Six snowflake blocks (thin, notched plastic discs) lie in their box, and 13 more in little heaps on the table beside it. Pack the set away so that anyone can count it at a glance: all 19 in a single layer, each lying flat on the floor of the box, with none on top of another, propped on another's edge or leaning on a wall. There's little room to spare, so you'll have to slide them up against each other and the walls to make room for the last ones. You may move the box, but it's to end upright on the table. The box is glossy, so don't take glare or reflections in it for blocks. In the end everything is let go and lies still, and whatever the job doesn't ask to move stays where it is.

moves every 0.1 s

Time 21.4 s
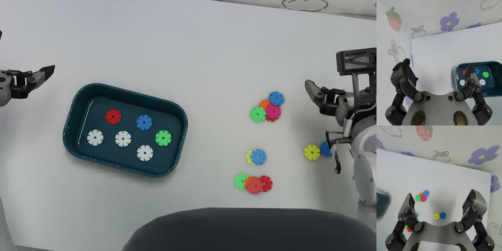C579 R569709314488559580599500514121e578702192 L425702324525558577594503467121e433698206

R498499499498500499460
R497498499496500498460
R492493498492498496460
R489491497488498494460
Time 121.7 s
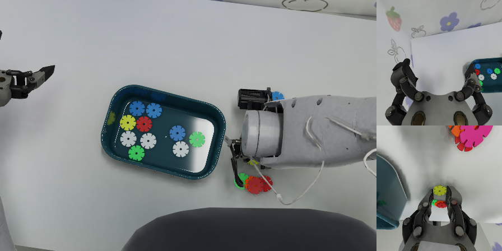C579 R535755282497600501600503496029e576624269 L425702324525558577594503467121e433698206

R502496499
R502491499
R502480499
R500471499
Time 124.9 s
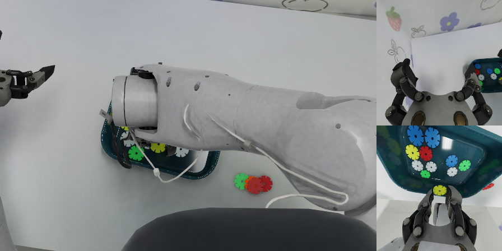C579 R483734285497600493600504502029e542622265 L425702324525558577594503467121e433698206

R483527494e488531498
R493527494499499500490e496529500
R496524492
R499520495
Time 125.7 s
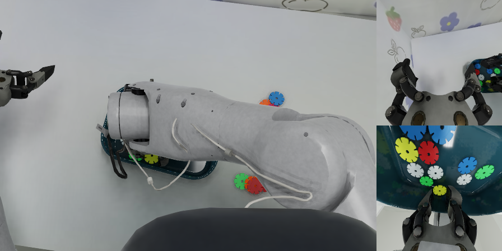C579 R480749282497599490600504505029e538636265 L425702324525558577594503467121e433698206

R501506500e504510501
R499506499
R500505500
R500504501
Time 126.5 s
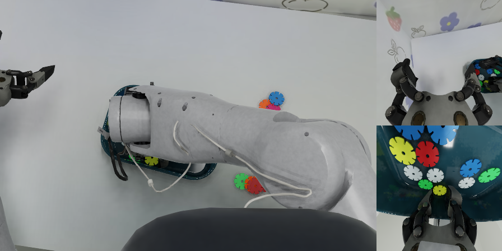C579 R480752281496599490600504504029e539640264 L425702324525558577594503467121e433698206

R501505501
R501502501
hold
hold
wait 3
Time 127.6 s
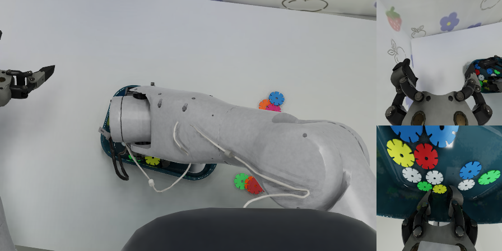C579 R480753282496599490600504504034e538640264 L425702324525558577594503467121e433698206

R500493500
R500487501500498500500
R499470506501495501506
R499456511502492501506e511470506
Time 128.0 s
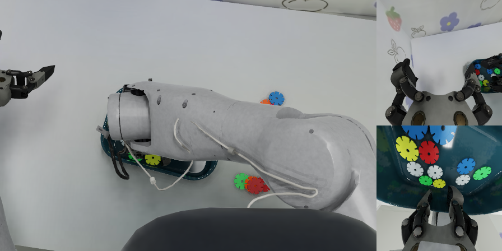C579 R480745283497600491599504510037e540634265 L425702324525558577594503467121e433698206

R509454510504488501500e520464508
R519459504503487502500
R529475496502488501500
R533486494503491501500
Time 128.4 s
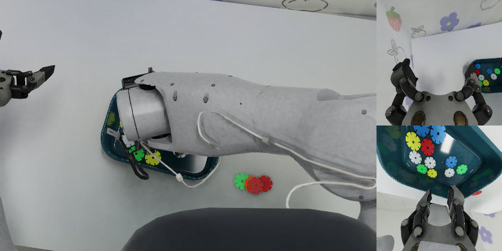C579 R488733283497600495596505527039e549621267 L425702324525558577594503467121e433698206

R536495488502492500500
R536497488501492500500
R536499488501492500500
R537500488502493500500
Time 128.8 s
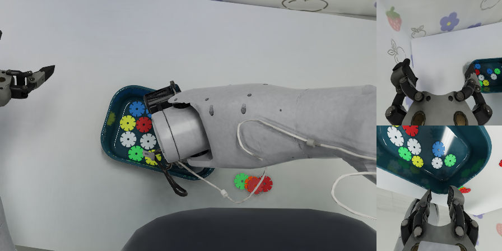C579 R502732277497600497592504538039e560614268 L425702324525558577594503467121e433698206

R537500487502493500500
R537499487501492500500
R536499488501492500500
R537499489502493499500
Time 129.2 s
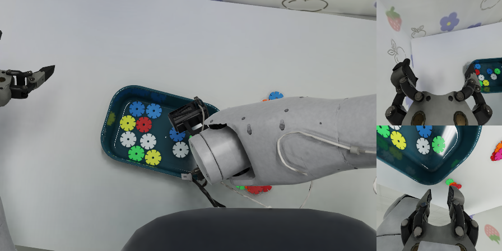C579 R516732272497600500587503549039e569609267 L425702324525558577594503467121e433698206

R536502488502493499500
R535504487501492500500e526497497
R532511488501492499500e523503499
R529516489501492499500
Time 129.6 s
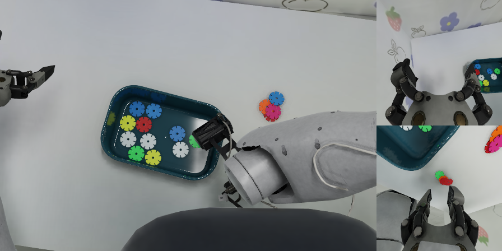C579 R529735267497600503580501560039e577608265 L425702324525558577594503467121e433698206

R520519491500493500500
R514520494500495500500
R508519496501497500500
R506517497500497499500
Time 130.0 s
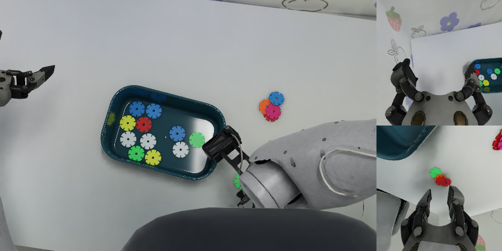C579 R534742265497600503576500565039e578612266 L425702324525558577594503467121e433698206

R504514498
R503511499501498499500
R502506499
R502505499e504507501
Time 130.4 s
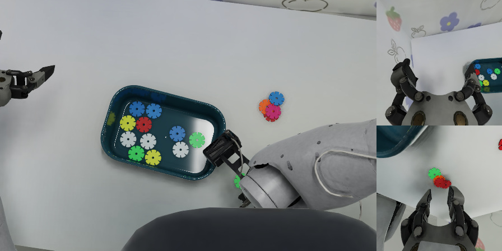C579 R535745265498600504574499567039e577615267 L425702324525558577594503467121e433698206

R502506500e504508501
R500505499
R499505500500499501500
R500506500
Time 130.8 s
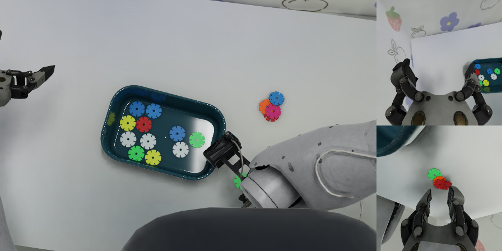C579 R535747264497600504573499568039e577617268 L425702324525558577594503467121e433698206

R501505500
R501505500
R500506501
R501504500
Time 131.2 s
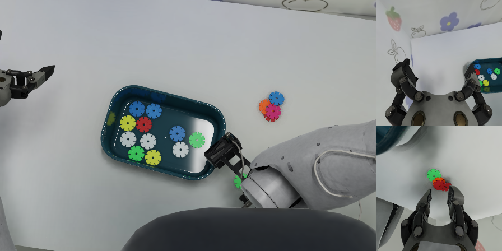C579 R536749264497600504573499568039e577618268 L425702324525558577594503467121e433698206

hold
hold
hold
R500501500500498500500
R500502500500496499500
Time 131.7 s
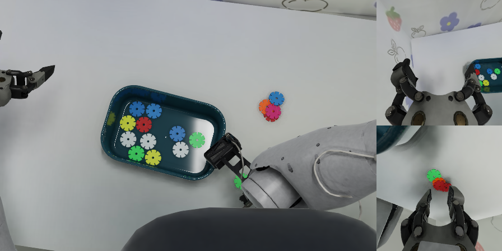C579 R536750264497600504572499569039e577618268 L425702324525558577594503467121e433698206

R500503500500491499500
R500504501500488499500
R501505502500487498500
R500506502501486498500
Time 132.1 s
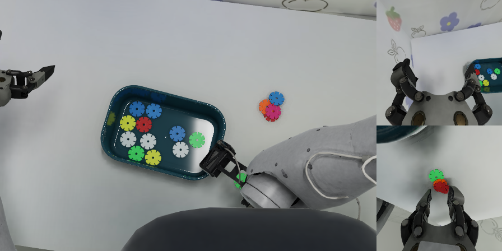C579 R536751264498600503559499581039e572618269 L425702324525558577594503467121e433698206

R500506502501490498500
R501507501500495499500
R501505501e501506501
R501503501
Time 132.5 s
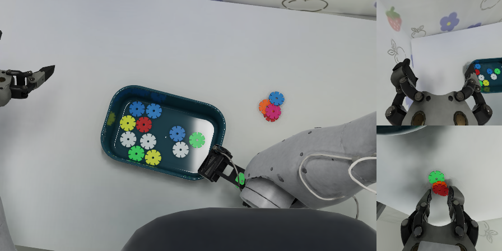C579 R536754264499600503553498585039e570619269 L425702324525558577594503467121e433698206

R499501501500500500482
R498501501500500500482
R498500500500500500489
R498500500500500500492
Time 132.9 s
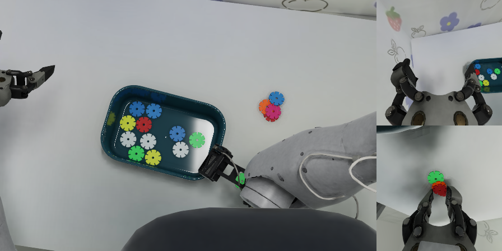C579 R536754264499600503553498585030e570619269 L425702324525558577594503467121e433698206

R498495500500500500492
R498490499500500500492
R498479499
R498471499
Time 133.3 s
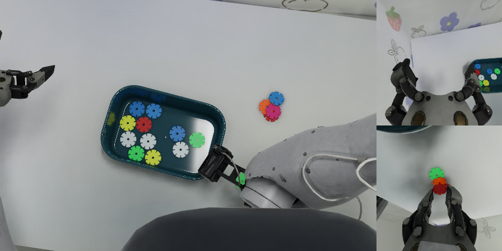C579 R536749264500600503553498585030e571615268 L425702324525558577594503467121e433698206

R498480501
R498492501e507496499
Re506502500
R498500498
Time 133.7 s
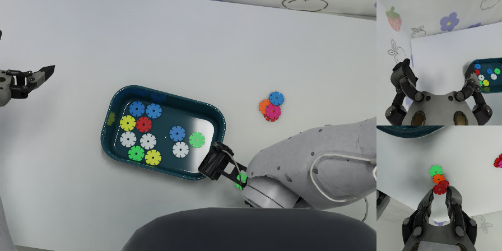C579 R536745264500600504553497585030e573612267 L425702324525558577594503467121e433698206

R499500498
hold
hold
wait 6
R498494501500502500490
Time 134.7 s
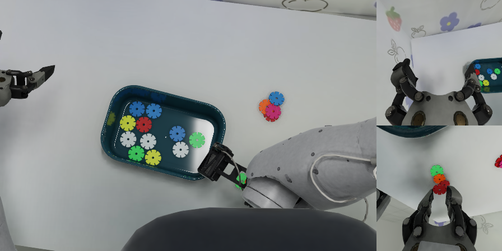C579 R536745264499600503554498584030e573612267 L425702324525558577594503467121e433698206

R496488502500503501490
R489476507500507501490
R485467510500511501490
R476472516501511502490
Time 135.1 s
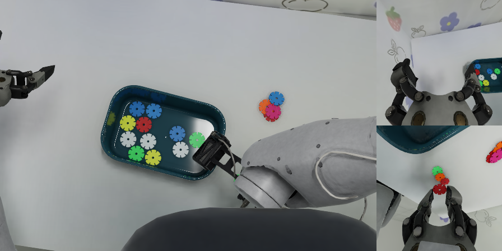C579 R531736266499600503563499578030e575607265 L425702324525558577594503467121e433698206

R472482518500511501490
R469490520500511501490e495511504
R468495519500510501490e493516506
R468499517499510502490
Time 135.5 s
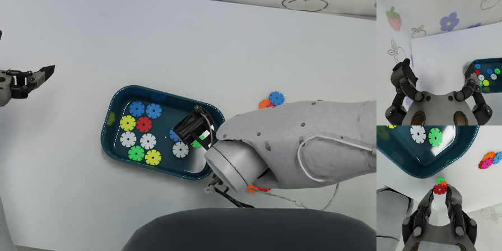C579 R520731274499600502574500567030e573610266 L425702324525558577594503467121e433698206

R468501518500510501490
R468501518500510501490
R467501517499509501490
R468500517499509501490
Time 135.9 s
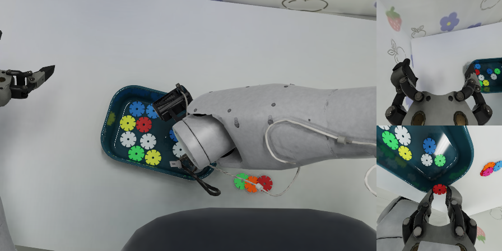C579 R508732281498600501583501556030e566615268 L425702324525558577594503467121e433698206

R468500518500509501490
R468501517500509501490
R468501517500510500490
R467502517500510500490
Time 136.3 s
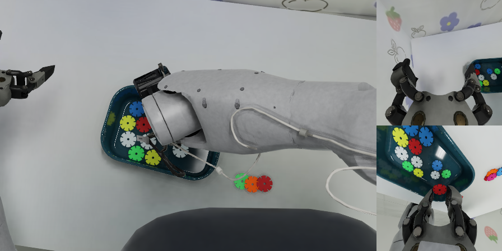C579 R496732289498600502590501544030e557621269 L425702324525558577594503467121e433698206

R467503517500510501490e477522498
R470510515499511501490e478528498
R472516514499513501490
R481522508499511501490
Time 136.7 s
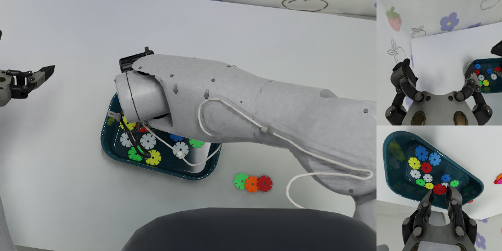C579 R486736296497600501596502529030e548631268 L425702324525558577594503467121e433698206

R488526503499509501490
R496525501499508500490
R499522500499506500490
R500518500500504500490
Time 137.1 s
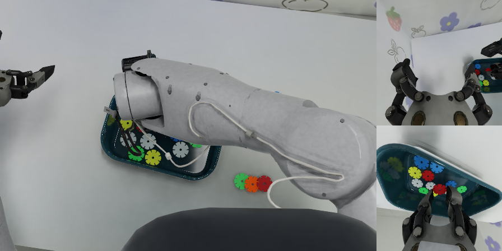C579 R484744297497600501598503519030e545639267 L425702324525558577594503467121e433698206

R501516500500504500490
R501512499500503500490
R501511500
R501509501500502499490
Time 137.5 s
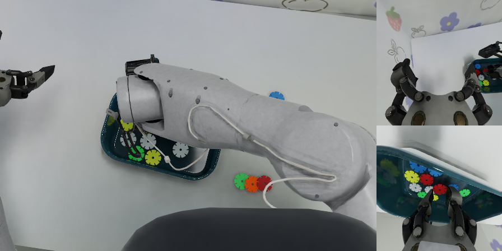C579 R484749297497600501599503516030e544643266 L425702324525558577594503467121e433698206

R501508501
R500507500
R500507500500501500490
R500507501
